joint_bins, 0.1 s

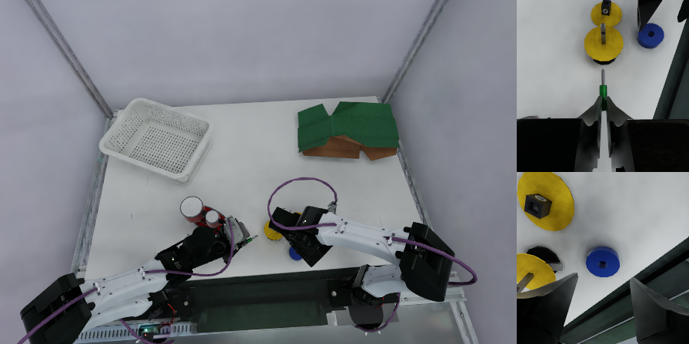R joints 57 82 50 -62 15 110, 130 -133 51, 16 -20 -97, -80 -60 -1, 71. L joints -56 61 15 22 7 4, 157 38 79, 39 -82 -42, -91 -43 0, 9. Camera -85 13 959, 48 -3 -88, -6 -100 0

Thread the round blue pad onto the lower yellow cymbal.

129 130 126 132 130 126 199 128 128 128 128 128 128 0
